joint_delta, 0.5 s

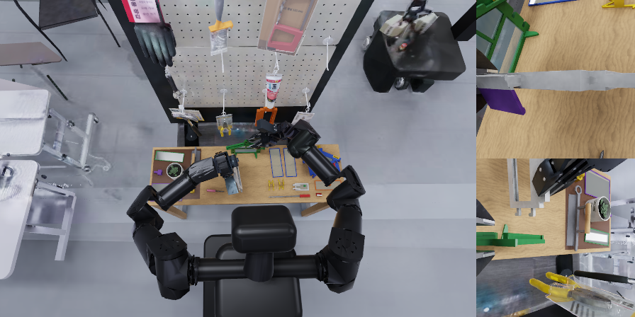R joints -50 -27 56 -75 -14 24 62, 520 -33 218, 0 71 -71, 100 0 0, 27. L joints -36 36 -56 -107 -60 -20 -74, 437 67 203, 37 -17 -91, -19 95 -25, 12. Camera 63 48 1354, 32 -1 -95, -3 -100 0

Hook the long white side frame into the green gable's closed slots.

R499502502503503500500501 L455458413552360444494488
